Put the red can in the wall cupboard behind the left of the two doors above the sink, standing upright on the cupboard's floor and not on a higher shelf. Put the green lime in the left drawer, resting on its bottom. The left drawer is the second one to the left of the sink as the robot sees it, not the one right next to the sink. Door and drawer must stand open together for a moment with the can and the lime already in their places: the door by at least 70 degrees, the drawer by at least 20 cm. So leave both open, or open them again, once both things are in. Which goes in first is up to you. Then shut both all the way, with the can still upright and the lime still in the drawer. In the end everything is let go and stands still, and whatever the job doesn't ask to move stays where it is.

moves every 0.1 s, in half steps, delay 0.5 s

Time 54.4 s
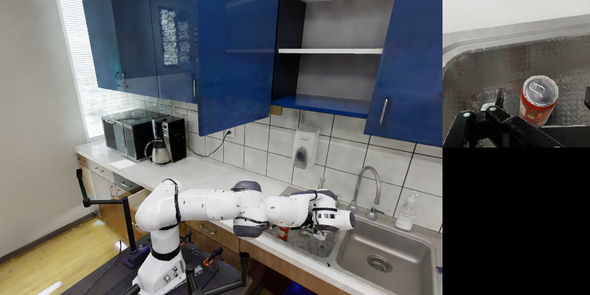C522 R593719520445554564576499565087e524641440

R496550518502506506500
R484580532501508504500
R476604543501508504500e496550525
R472602547503508503500
R472586545504506500500
R480562537504504500500
R485544529504504500500
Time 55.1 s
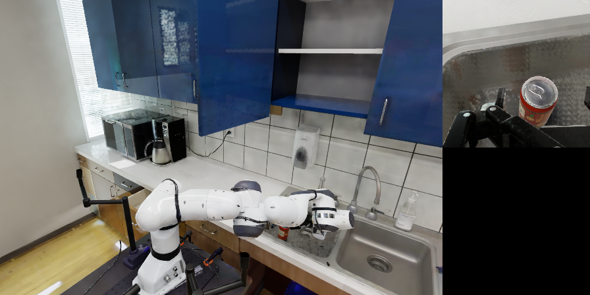C522 R592722521445554564576500565087e524643441

R496528517506504500500
R501520508506506498500
R505516502506506498460e500500500
R504512500506506500460e500500500
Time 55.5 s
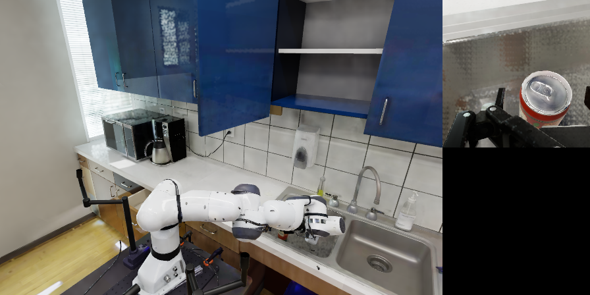C522 R587735528445554564576502565087e524647444

R501512497504504500460
R503508497502502499460
R504506499501502497460
R504506499501502497460
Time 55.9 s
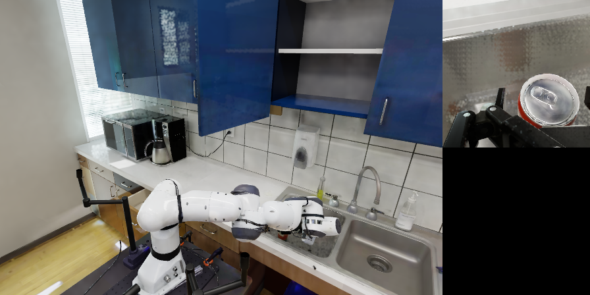C522 R586737531445553564577502564083e523649445

R504506499501502497460
R506504498503502497460
R506504498
R504504499
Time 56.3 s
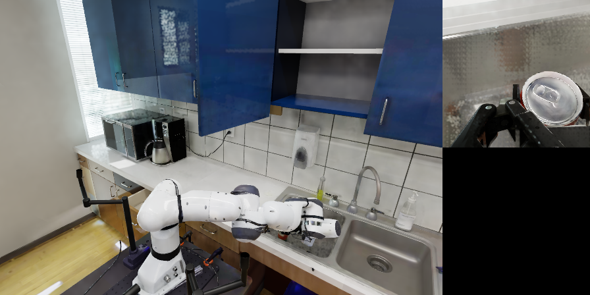C522 R585738530445552565577502564058e523649445

R502504499
R502504499
R502504499
R502504499
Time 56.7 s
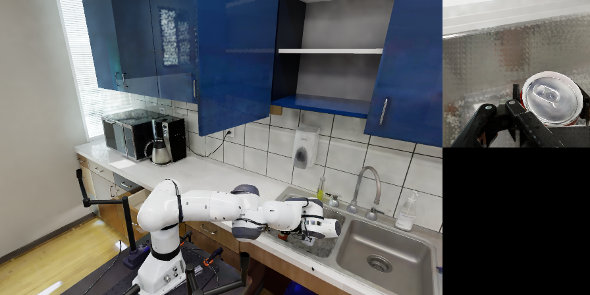C522 R586738530445552565577501564058e523649446

R502504499
R502504499
R502504499
R502504499
R500504500
R500504500
R500478500
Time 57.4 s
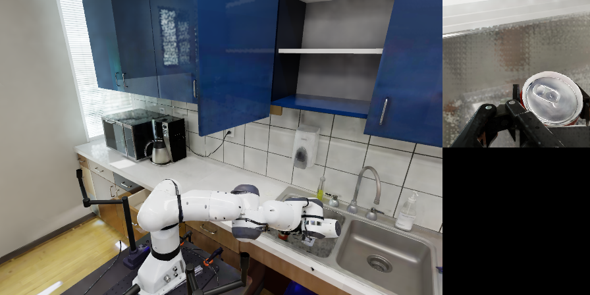C522 R586738530446552566577500563058e524649446

R500452500
R498400501501502502490
R495354498
R489316500500506504490
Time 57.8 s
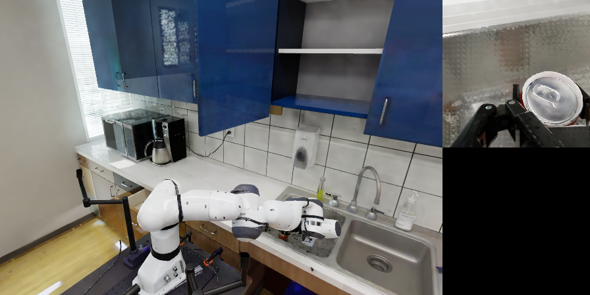C522 R586738530446552566577500563058e524647445

R484296504498508505490
R471296513496516506490
R459302522496520508490
R450338531496528508490
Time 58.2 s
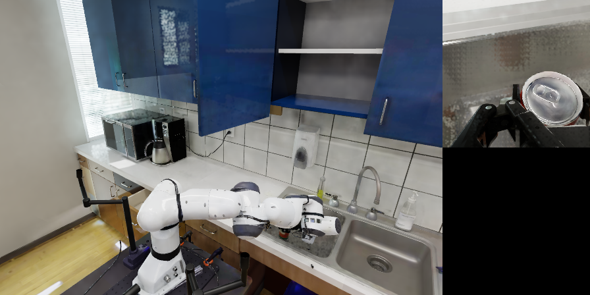C522 R587731532447553567578498563058e524640443

R443372536496532508490
R450380525496536508490e441380432
R457374512496538508490e433386433
R476346488498538507490
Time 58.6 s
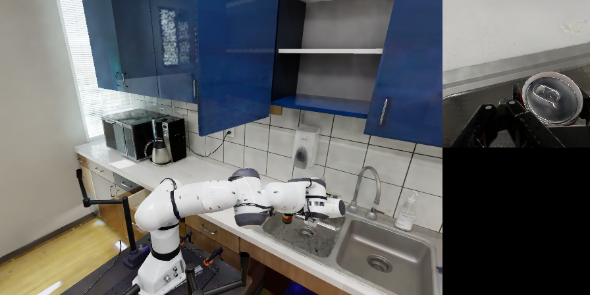C522 R589702534452552571582497557058e522622435

R491324469498538507490
R503310456498536505490
R507306450495534504490
R511310449495530504490
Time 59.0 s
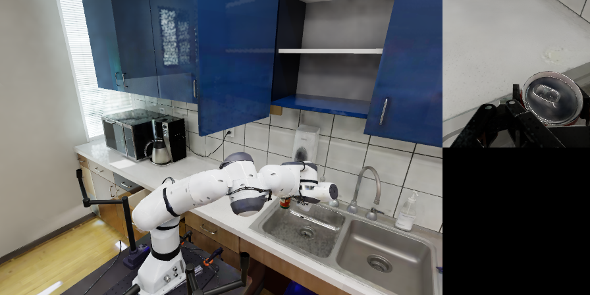C522 R585684540465552578591498542058e515603427

R513312450497528503490
R517314449497526503490
R517312449500524504490
R517310447500522506490
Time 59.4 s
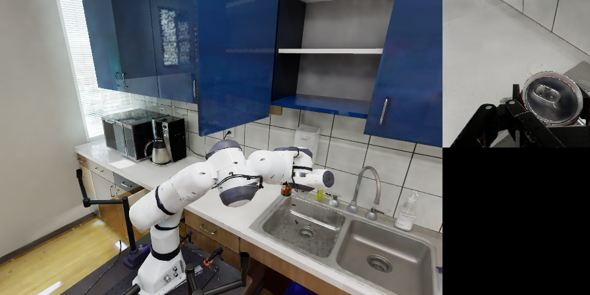C522 R587659534480550584597499524058e504588420

R520306446500522506490
R522300449502520506490
R522294451502520506490e454470509
R519290459504520505490e463476510
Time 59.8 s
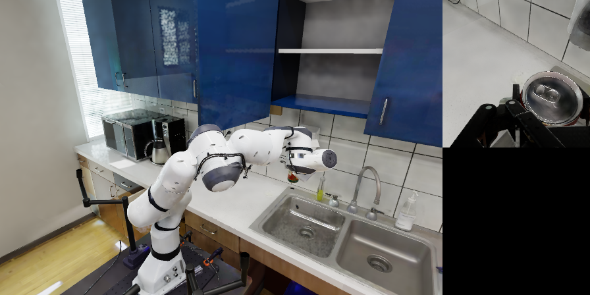C522 R592634525494552585600498509058e491575419

R517286466504520505490
R512284474504518505490
R508284482504518505490
R498284501504518505490
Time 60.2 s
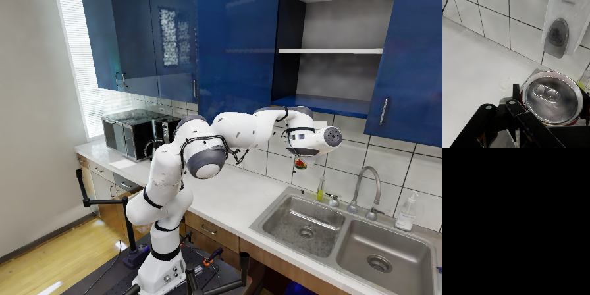C522 R597609516505553585600498496058e481568422

R494286517503518503490
R483298547501516504490
R475308569501514504490
R464336592502510506490
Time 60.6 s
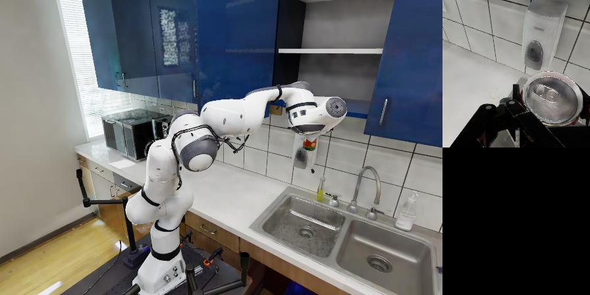C522 R602582511515552584599498484058e477565426

R458360605502508506490
R463398589503504507490
R470426569505502507490
R488452530505500507490
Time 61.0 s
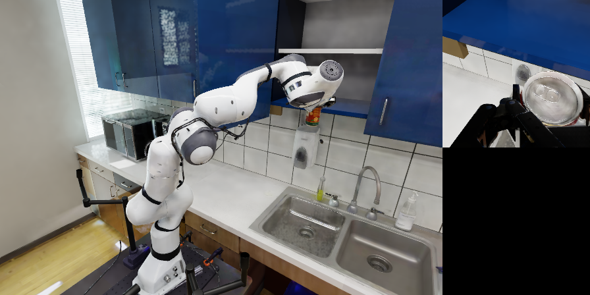C522 R601554517523551583597497474058e477563432

R501470502505500509490
R508478486507500508490
R508480482507500508490
R507480485507500506490
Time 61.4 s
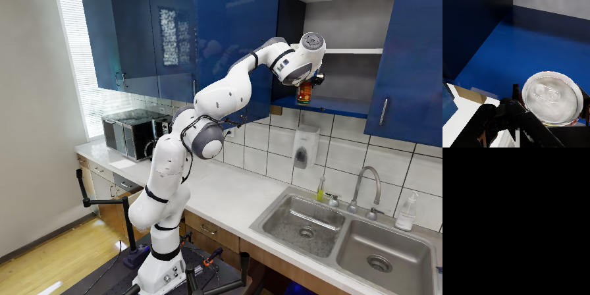C522 R594539535526552581596496471058e480564440

R504480488507500506490
R502478489505500507490
R500478489505500507490
R500478489505498507490
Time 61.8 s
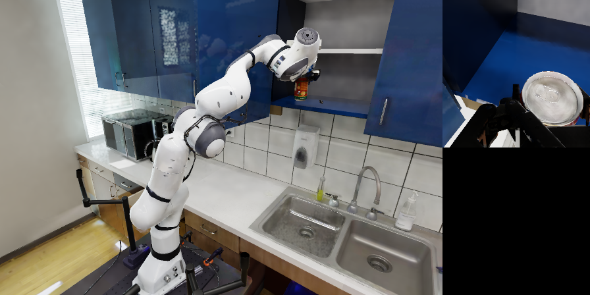C522 R594537537526552581596497471058e481564442

R502480489507498506490
R502480489507500506490
R502482489507500506490
R503480490506500504490
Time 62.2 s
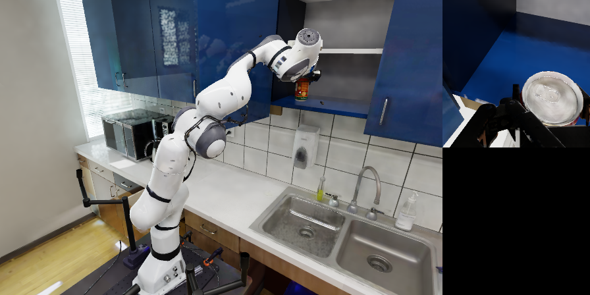C522 R594537537526552581596497471058e481565442

R503480490506500504490
R510484515506500504490
R517486541506500504490
R530498581507500506490
R541506611508500505490
R545518605511500507490
R548530589512500508490
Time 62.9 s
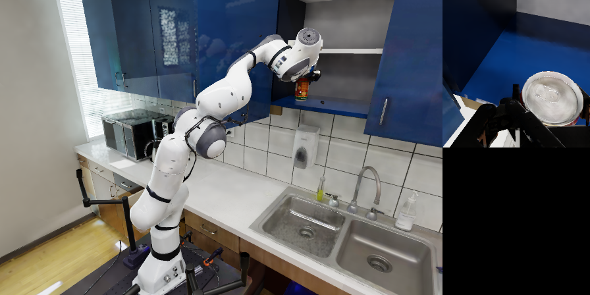C522 R594537537526552581596497471058e483565443

R544528550512502508490
R539518520511504507490
R532508499510506505490
R521514492506504504490
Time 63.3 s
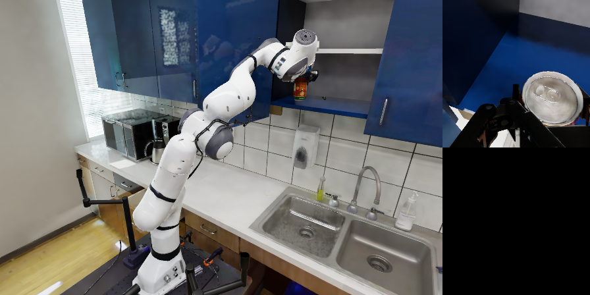C522 R596540552526554580596496472058e488569449

R517514494504502505490
R512514493504502505490
R511514494502502506490
R510514492502502506490
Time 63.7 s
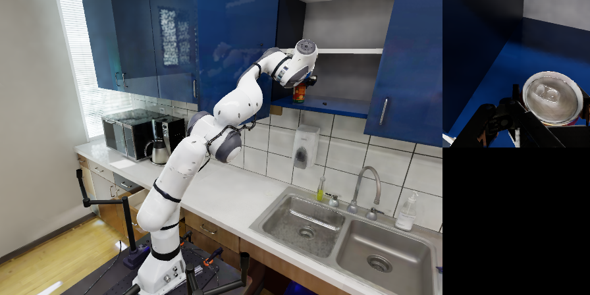C522 R599545559525552582596498472058e493573453

R510514492502500506529
R510512492502500506529
R510508492502500506529
R510500492502500506521
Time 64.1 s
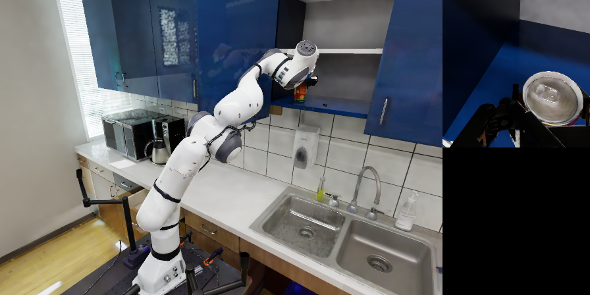C522 R600545559526551582596498472058e493573453

R503494473502500506512
R498492456502500506500
R486484422502500506500
R474480396
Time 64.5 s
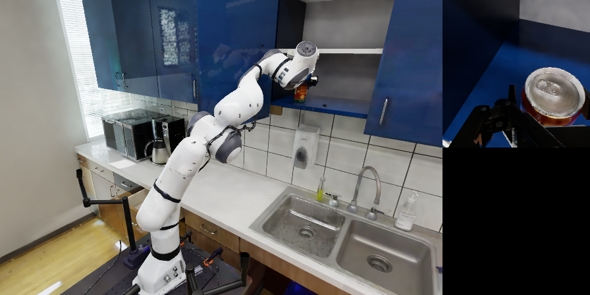C522 R600546559525551582596498472075e493573453

R456480369501494504500
R441484353501486504500
R428490346504474505500e439470399
R423490345507464506500e462490399
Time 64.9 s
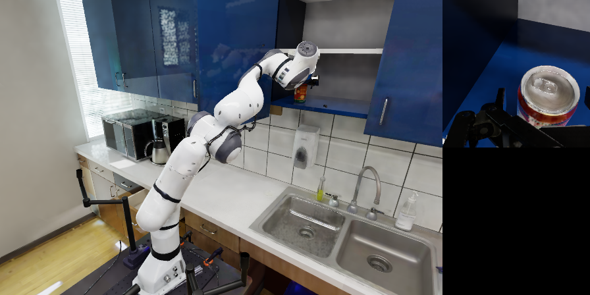C522 R601545556525550583596499471087e492572449

R421484357513456506500
R421474363519452506500
R434470390521456505500
R443466410520462503500
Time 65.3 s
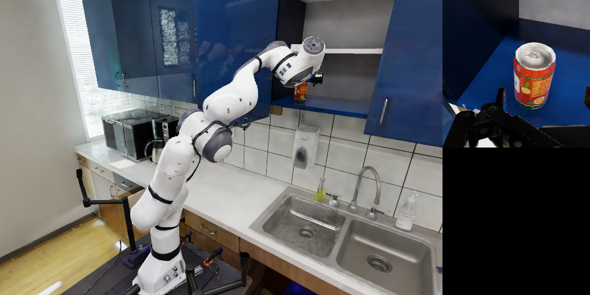C522 R595540536521548585597501476087e484567438

R457466441516472503500
R468468465513480501500
R475470477509488501500
R479472484506490500500
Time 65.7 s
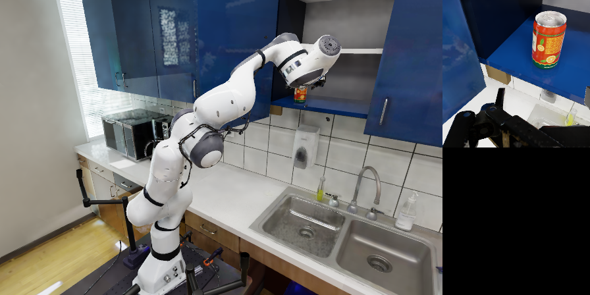C522 R585540516504546588600504494087e481566428

R481474484506492500500
R485476482506492500500
R487478481506492500500
R486478480507494502500
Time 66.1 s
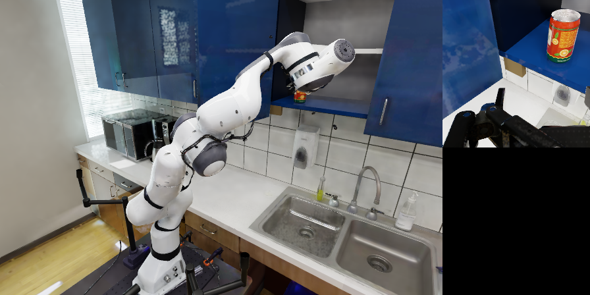C522 R582539510496542590600505502087e483568423

R486478480507494502500
R457482465504486499500
R427488448500480496500
R384494424495474491460
